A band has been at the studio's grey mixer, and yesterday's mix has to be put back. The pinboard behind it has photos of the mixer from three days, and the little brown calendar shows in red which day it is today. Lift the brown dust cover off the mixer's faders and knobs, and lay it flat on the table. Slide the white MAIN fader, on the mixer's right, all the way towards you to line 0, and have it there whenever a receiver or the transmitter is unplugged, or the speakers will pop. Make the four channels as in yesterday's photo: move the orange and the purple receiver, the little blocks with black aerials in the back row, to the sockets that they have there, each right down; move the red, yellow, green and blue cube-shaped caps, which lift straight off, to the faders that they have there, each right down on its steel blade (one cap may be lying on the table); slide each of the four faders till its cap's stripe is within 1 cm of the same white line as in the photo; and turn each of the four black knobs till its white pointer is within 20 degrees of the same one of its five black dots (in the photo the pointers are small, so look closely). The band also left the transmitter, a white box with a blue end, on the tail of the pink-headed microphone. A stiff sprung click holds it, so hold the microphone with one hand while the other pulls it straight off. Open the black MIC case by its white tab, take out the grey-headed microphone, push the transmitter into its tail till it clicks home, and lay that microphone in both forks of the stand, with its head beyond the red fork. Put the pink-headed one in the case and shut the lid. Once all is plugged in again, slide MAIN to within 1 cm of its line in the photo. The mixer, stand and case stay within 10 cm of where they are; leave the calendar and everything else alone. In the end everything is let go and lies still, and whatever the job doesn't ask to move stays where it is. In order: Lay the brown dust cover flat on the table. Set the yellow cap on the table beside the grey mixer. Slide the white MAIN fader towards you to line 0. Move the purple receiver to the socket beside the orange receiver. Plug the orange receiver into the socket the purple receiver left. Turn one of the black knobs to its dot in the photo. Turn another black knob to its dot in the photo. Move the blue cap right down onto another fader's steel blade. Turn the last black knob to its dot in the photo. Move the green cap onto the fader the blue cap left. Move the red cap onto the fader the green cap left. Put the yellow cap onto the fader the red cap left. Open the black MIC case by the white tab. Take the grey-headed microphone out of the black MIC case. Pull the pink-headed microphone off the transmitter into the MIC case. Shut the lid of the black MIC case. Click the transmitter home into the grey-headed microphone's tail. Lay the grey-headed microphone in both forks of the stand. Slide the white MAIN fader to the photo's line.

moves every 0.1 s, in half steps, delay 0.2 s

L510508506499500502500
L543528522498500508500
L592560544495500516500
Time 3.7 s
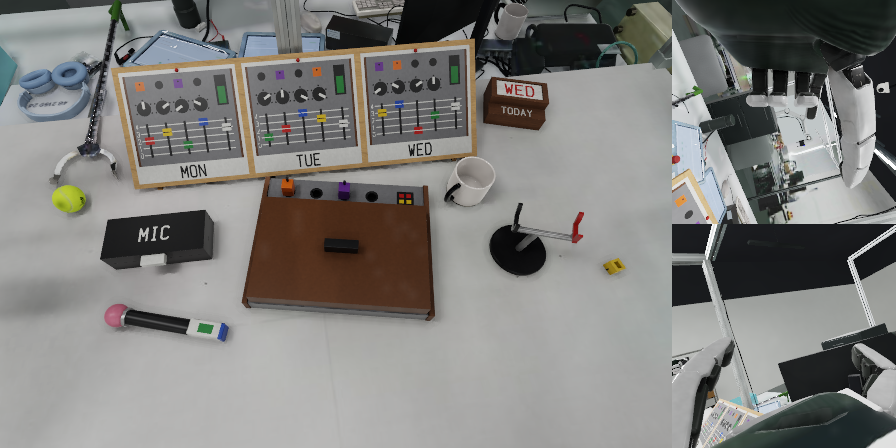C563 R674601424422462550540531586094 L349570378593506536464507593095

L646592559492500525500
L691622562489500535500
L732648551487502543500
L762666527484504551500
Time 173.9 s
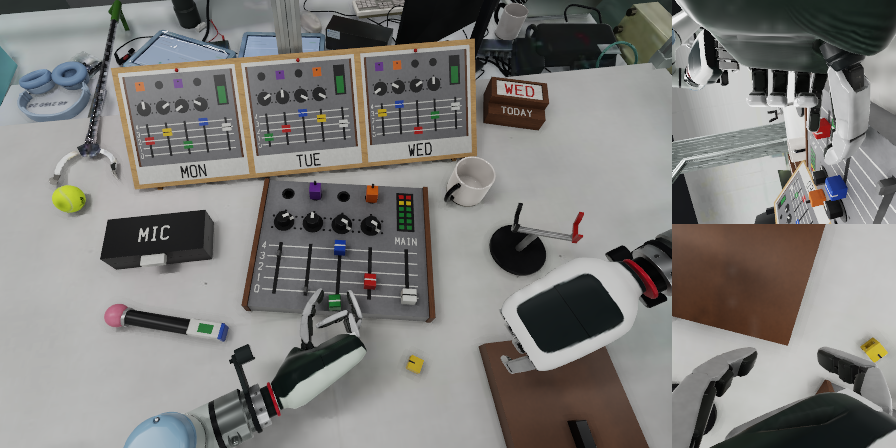C563 R575658270500600500407500463050 L496674298506509599600500494046

L499486502
L499496502
hold
hold
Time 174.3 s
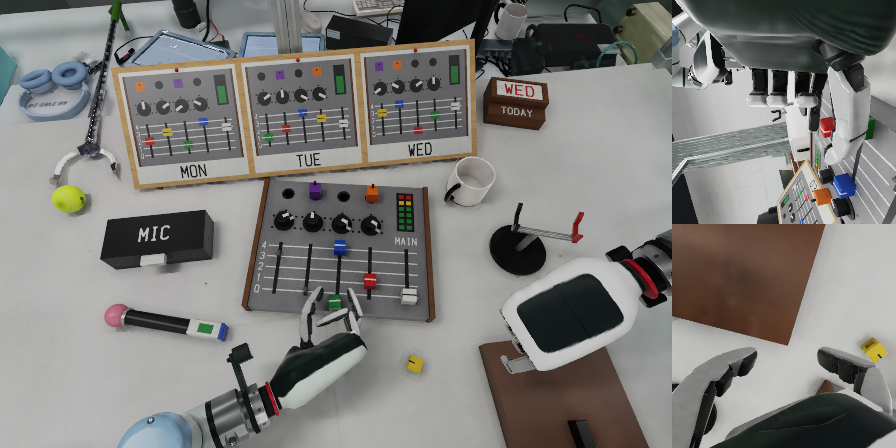C563 R575658270500600500407500463050 L496670298506509599600500494046

L499500502498498499500
L497502505494496499500
L495504509487492495500
L495506509479490492500
L490508513474486489500
L490508513469484486500
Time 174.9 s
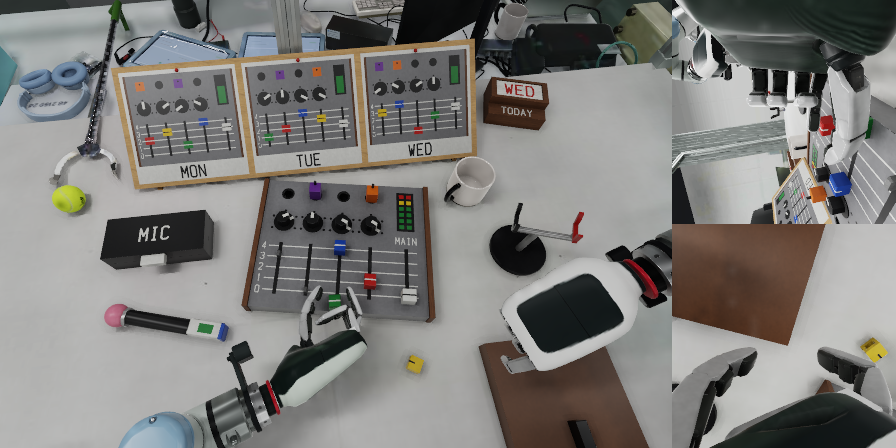C563 R575658270500600500407500463050 L495671299503514599600498497046

L488508514464480482500
L487506511461478480500
L484504507457474478500
L486500504456472477500
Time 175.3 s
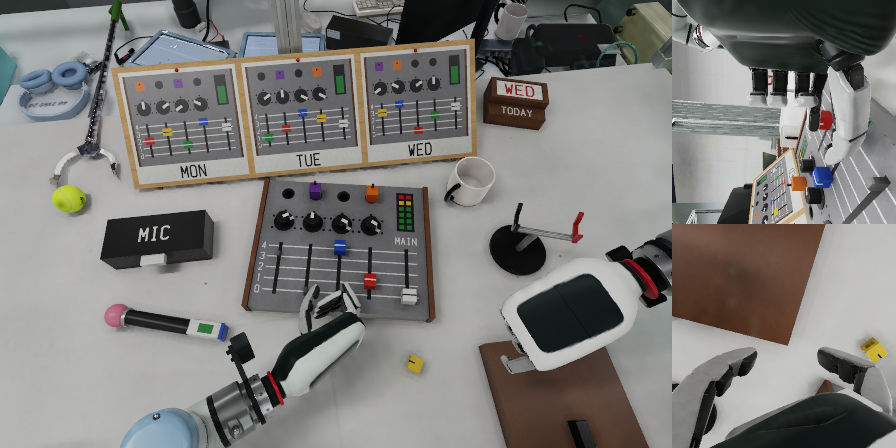C563 R575658270500600500407500463050 L493673301495534594599490509046

L488496500456472472500
L490492497455472469500
L492488493456470468500
L496482491457468466500
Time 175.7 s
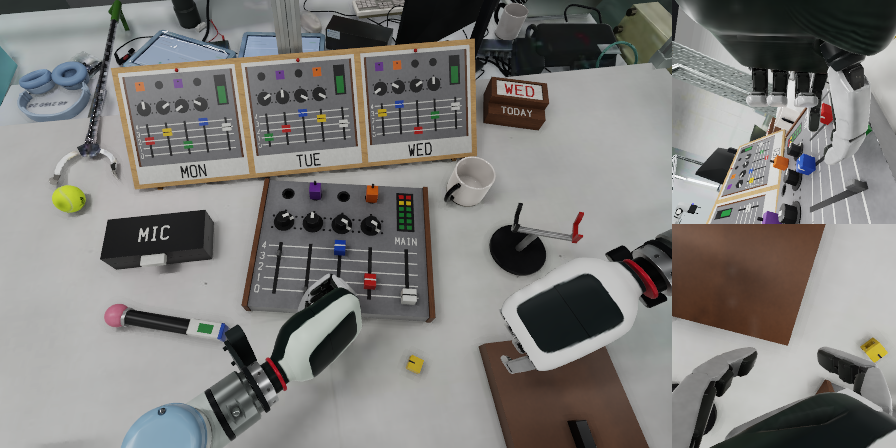C563 R575658270500600500407500463050 L491673302487559580593480530046

L497476489462470466500
L500472488462472466500
L502468489466472467500
L504466493468472468500
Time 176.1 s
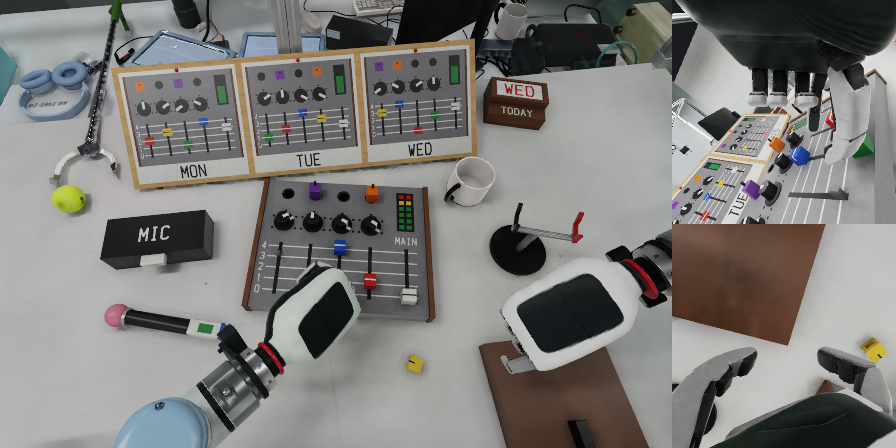C563 R575658270500600500407500463050 L490670300489580559580472553046

L504466493474474469500
L507468492475480472500
L504468498480482475500
L504472498484486479500
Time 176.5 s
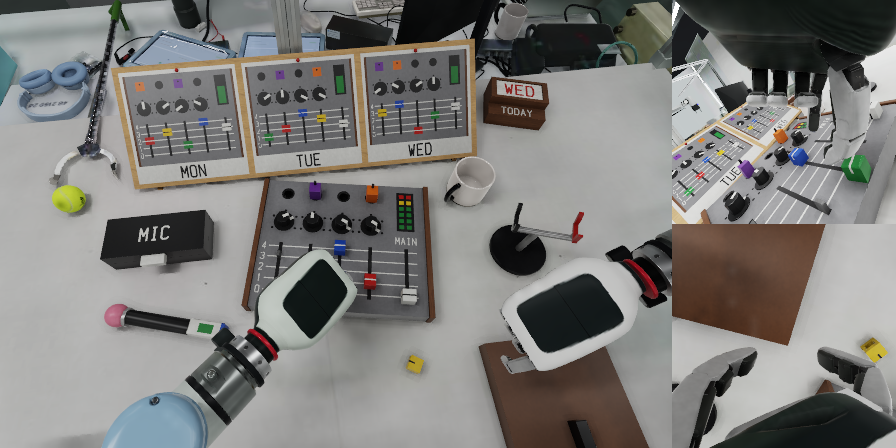C563 R575658270500600500407500463050 L490664298498591541564470570046

L503478499490488485500
L503486499493492492500
L503494499498496496500
hold
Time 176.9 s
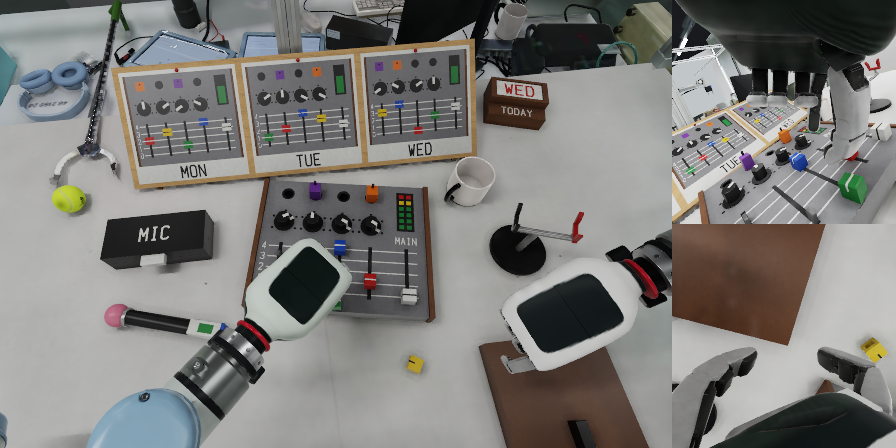C563 R575658270500600500407500463051 L491660298506594533554470578046

hold
hold
hold
L499506497497500501500
